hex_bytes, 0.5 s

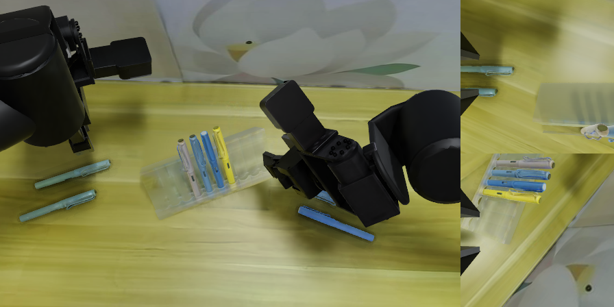R 78 708 193, -33 86 39, 74 -3 67, 33. L -230 718 219, -2 97 -26, 32 -24 -92, 33. Camera 839, 0 97 26, 100 0 0

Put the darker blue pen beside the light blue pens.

AC7553832674B0FBE0B12800800800800800800B09
